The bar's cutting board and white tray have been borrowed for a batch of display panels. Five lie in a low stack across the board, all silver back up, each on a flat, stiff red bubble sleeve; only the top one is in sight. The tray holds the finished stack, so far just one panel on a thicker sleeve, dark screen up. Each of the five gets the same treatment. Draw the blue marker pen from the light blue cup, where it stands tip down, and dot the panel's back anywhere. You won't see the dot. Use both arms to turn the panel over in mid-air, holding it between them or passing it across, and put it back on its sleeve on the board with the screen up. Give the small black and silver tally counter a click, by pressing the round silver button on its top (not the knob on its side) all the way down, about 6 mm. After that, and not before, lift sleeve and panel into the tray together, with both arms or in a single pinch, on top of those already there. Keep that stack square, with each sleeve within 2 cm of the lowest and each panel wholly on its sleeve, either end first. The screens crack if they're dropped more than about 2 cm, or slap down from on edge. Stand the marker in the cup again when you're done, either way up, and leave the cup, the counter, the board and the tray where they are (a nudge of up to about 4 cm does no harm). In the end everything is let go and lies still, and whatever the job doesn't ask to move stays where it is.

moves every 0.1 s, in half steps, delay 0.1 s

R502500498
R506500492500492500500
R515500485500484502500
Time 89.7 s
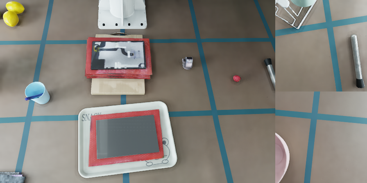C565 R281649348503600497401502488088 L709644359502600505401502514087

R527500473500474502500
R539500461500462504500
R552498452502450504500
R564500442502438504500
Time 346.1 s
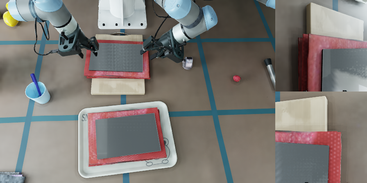C565 R458687382526597500403526501066 L521683382436577501423436501060

R510510502 L494512498
R512506500 L490508500
R514504501 L486504499
R512502500 L488502498
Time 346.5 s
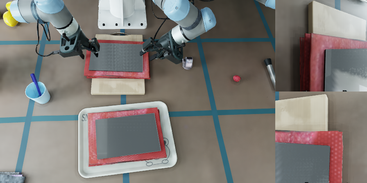C565 R459688382526596500404526501066 L520685382436577501423436501060

R512502502 L488500498
R512502502 L488500498
R510502502 L490500498
R508502502 L490500498
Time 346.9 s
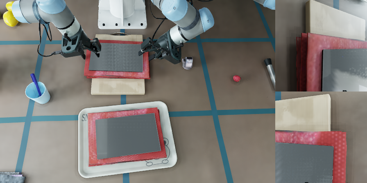C565 R460688382526596500404526501066 L519685382436577501423436501060

R508502502 L492500498
R506502502 L492498498
R506502502 L494498498
R504498502 L494496500
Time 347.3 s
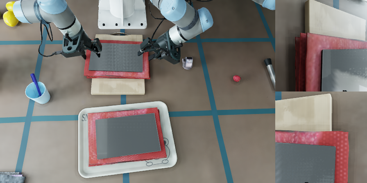C565 R461688382526597499403526501066 L518685382436577501423436501061

R504496502 L494494500
R504482502 L494482500
R504470502 L496470500
R504472502 L496470500
R504476500 L496474498
R504482498 L494482496
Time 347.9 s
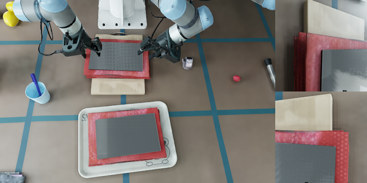C565 R461686382526597500403526501066 L518683382437577501423437500061

R502488498 L494488496
R502492498 L494490496
R502494498 L494492496
R504494500 L494492496
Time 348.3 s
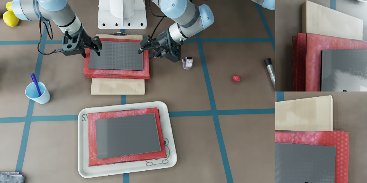C565 R461685382525597500403525501066 L518682382437577501423437500061

R504494500 L496494496
R504494500 L496494498
R504494500 L496494498
R504494500 L496494498
R504494500 L496494498
R504494500 L496494498
R504494500 L496494498
R504494500 L496494498
R504494500 L496494498
R504496500 L496494498
R504490488 L497490486
R507486478 L499486476
R507484468 L499484466
R508486460 L500486458
R510490454 L502488456498498502500
R510492452500498500500 L502492452
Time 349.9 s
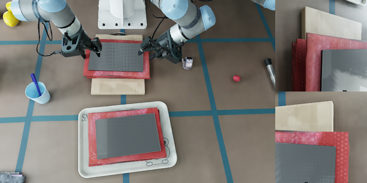C565 R461684378526597500403526501066 L519681379437577501423437500061

R510494450 L502494452
R510494450 L502494452
R510494450500496498500 L502494452
R510496450 L500494452500498502500
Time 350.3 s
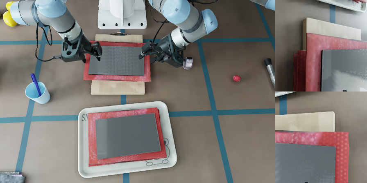C565 R462684372525597500403525501066 L519680373437577500423437500061

R510496450 L500494452
R510496450 L502496450
R510494450 L502496450
R510494450 L502496450
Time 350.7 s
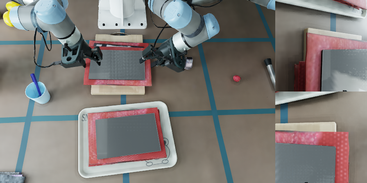C565 R462684367525597500403525500066 L520680368436577500423436499061

R510494450500498498500 L502496452498498502500
R510494450 L502494452
R510494450500496498500 L502494452
R512496450 L502494452
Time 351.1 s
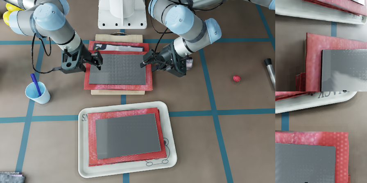C565 R463684361526597501403526500066 L521680363436577499423436498061

R512496450 L502494450
R512496450 L502496450498498502500
R512494450 L502496450
R510494450498496500500 L502496450
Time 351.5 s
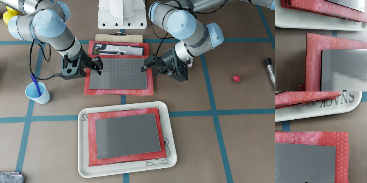C565 R464684355526597501403526499066 L521680357436577499423436498061

R510494450 L502494452
R510494450 L502494452
R510494450 L502494452500498502500
R510496450 L502494450
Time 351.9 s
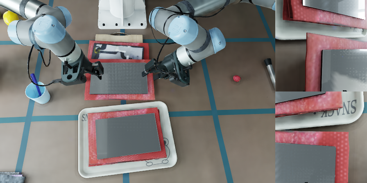C565 R465684349525597501403525497066 L522681352436577498423436497061

R510496450 L502494450
R510496450500498498500 L502494450
R512494450 L502496450
R512494450 L502496450
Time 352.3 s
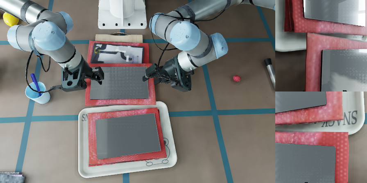C565 R465684343525597501403525497066 L523680346436577498423436496061

R512494450500496498500 L502496450498498502500
R512494450 L502494450
R512494448 L502494450
R512494450 L502494450
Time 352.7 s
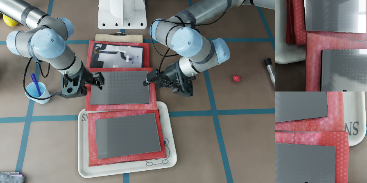C565 R466684337525597501403525496066 L523681341436577498423436496061

R512494450 L502494450
R512494450 L502494450
R512494450500496498500 L502494450498498502500
R512494450 L502494452
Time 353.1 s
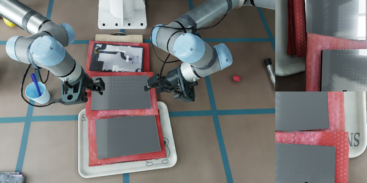C565 R467684332525597502403525496066 L524681335436577497423436495061

R512494450 L502494452
R512494450 L502494452
R510494450 L502494450
R510494450 L502494450498498500500
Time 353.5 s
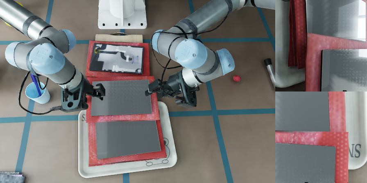C565 R468684326525597502403525495066 L525681330436577496423436495061

R512494450 L502494450
R512494450498496498500 L502494450
R512494450 L502494450
R512494450 L502494450
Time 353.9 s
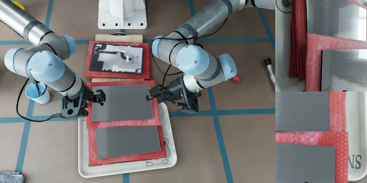C565 R468684320525597502403525495066 L526681325437577496423436494061

R512494450 L502494450
R512492450 L502494450500500502500
R512492450 L502494450
R512492450500496498500 L502494450498498502500
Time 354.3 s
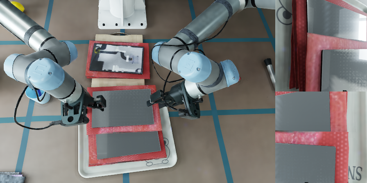C565 R469684314525597502403525494066 L526681319437577496423436494061

R512494450 L502494450
R512494450 L504494450
R512494450 L504494450
R512494450 L504494450
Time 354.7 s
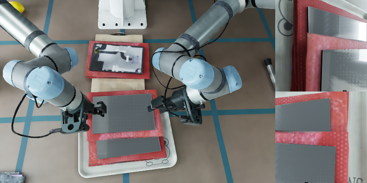C565 R470684308525597502404526493066 L527681314437577495423436493061

R512494450 L502494450
R510494450 L502494450500498502500
R510492450500496498500 L502492450
R512492450 L502492450
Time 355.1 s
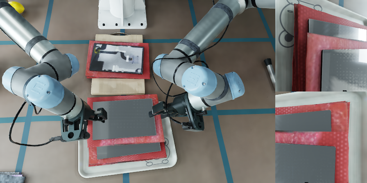C565 R470684302525597503404526493066 L528681309436577495423436492061

R512492450 L502492450
R512494450 L504494450
R512494450 L504494450
R512494450 L504494450498498502500
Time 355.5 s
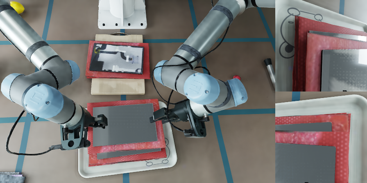C565 R471684297526597503404526492066 L528681303436577494424436492061

R512494450498496500500 L502494450
R512496452 L502496450
R509506462 L502506460
R509516472 L501516468
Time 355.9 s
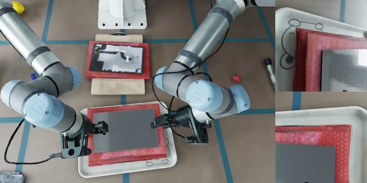C565 R472684291525597503404525491066 L529681298436577494424436491061

R507518482 L499518480
R506518488 L499518486
R506512494 L498512490
R506508498 L496508494
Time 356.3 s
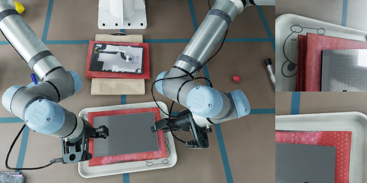C565 R472687289525597503404525490066 L530683296436577494424436491061

R502504500 L500504498
R498502502 L504502498
R492500500 L510500498
R488500500 L514500501
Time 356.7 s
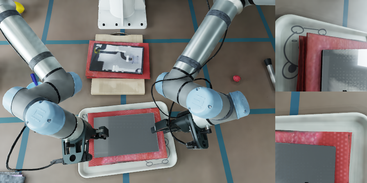C565 R472687289525597503404525490066 L529684295436577494424436491061

R486492499 L516492501
R484484499 L516484499
R484474497 L516474499
R486468495 L514468497
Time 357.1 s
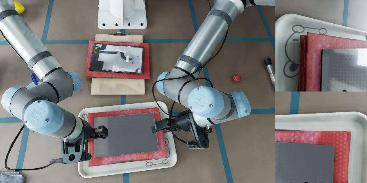C565 R471686289526597503404526490066 L530683296436576494424435491060

R488466498500500500475 L514464499
R490464500500500500475 L512464500
R490464504500500500475 L512464502
R490464506 L512464504
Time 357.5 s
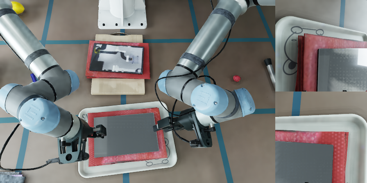C565 R470682289526597503404526490054 L531679296436576494424435491060

R490464510500500500487 L510464506
R490464510 L510464508
R492472508 L510472506
R494480504 L508480504
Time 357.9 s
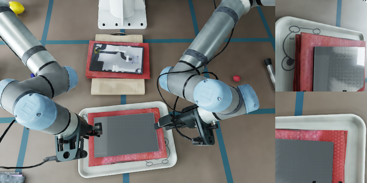C565 R470678290526597503404526490040 L532675297436576494424435491060

R494488502 L508488500
R494494500 L508492498
R494496500 L506496498
R494498498 L506498496
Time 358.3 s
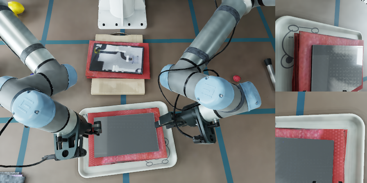C565 R470677291526597503404526490040 L532674298436576494424435491060

R496498498 L506498498
L504498498
hold
hold
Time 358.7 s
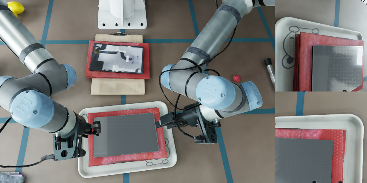C565 R469676290526597503404526490040 L533673298436576493424435492060

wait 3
R496502504
R485504513
R467506527500502504500
R444506546500504506500
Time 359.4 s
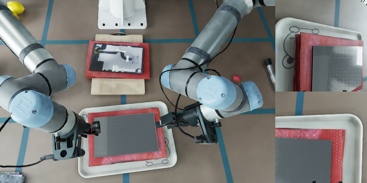C565 R468677291526597503404526490040 L533673298436576493424435492060

R421504567500504510500
R401502590500504512500
R384496612499504516500
R365488631499504518500
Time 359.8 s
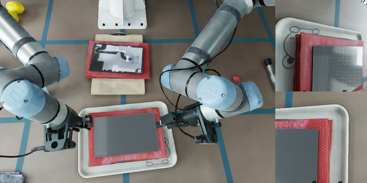C565 R458677299522598502403522492040 L533673298436576493424435492060

R352476649499504518500
R342462662499506520500
R337448672499506520500
R337436678499504520500
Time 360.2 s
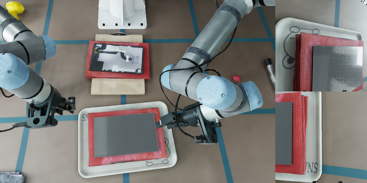C565 R440674316514599501401514494040 L533673298436576493424435492060

R343426678499504520500
R351420673499502518500
R366418661499502518500
R383422644499502516500
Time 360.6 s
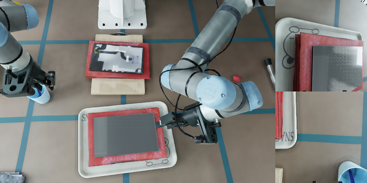C565 R421665337506600501400506495040 L533673298436576493424435492060

R405434619500502512500
R431450589500502508500
R458466558
R477480535
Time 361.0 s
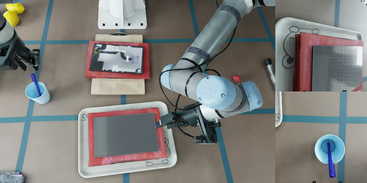C565 R410657350501600500400501496040 L533673298436576493424435492060

R489490518
R496496510
R500500506
hold
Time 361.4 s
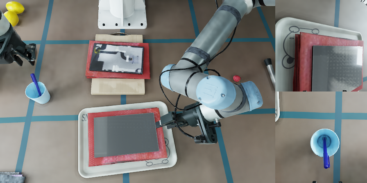C565 R408656352501600500400501497040 L533673298436576493424435492060

hold
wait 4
R500510496500498500500 L500502510
R498520494 L499502522500500498500
R498530492500496500500 L499504532
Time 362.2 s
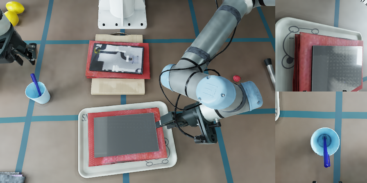C565 R408657352501600500400501496040 L532673298436576493424435492060

R498536492 L500506540500502496500
R496542492500494500500 L498506542
R496544492 L498506544
R494544492 L498506546500502496500
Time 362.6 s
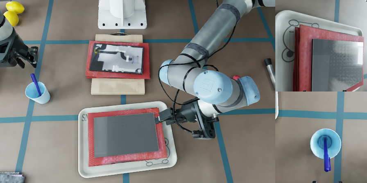C565 R408661351501600500400501495040 L532673303437577494423436492060

R494544490500494500500 L498506546
R496544488 L498506546500502496500
R496542488 L498506546
R499542484 L498506546500502496500
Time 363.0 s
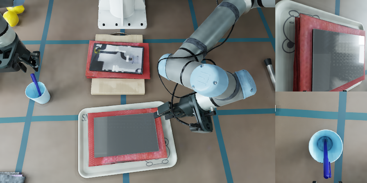C565 R408666350501600500400501493040 L531674308437578494422437493060

R499540482 L498506546
R501536482 L498506546500502496500
R501532482 L498506546
R501526486 L498506546500502496500
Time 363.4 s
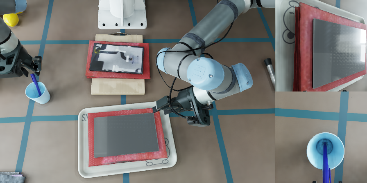C565 R408671348501600500400501492040 L531674313438579495422438493060

R501522486 L498506546
R500518490500500500460 L498504546500502496500
R500512492500500500460 L498504546
R500508496500500500460 L498504546500502496500
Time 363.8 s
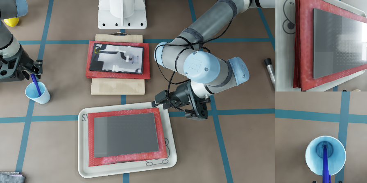C565 R408673346501600500400501492040 L530675319439579495421439494060

R500504498 L498506548
R500502500500500500472 L498506548500502496500
R500500500500500500488 L498506548
R500500500500500500488 L498506546500502496500
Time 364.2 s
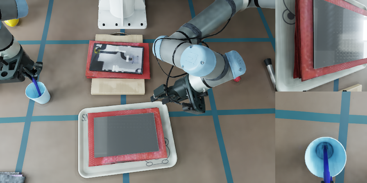C565 R408674346501600500400501492012 L529675325440580496420440495060

R500500500500500500488 L498506546
R500490500 L498506546500502496500
R500478500 L498504546
R500468500 L498504546500502496500
